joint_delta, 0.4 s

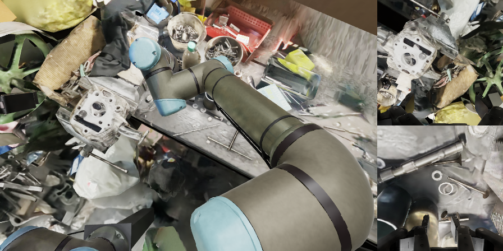R joints 112 -62 97 -142 -112 50, 622 19 99, 39 -23 -89, 50 87 -1, 35. L joints 73 -127 111 -103 -82 -16, 372 336 426, 49 0 -87, -2 100 -1, 87. Camera 194 15 815, 28 -4 -96, -4 -100 3

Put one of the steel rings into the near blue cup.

R502513511474498499501 L500500500500500500501
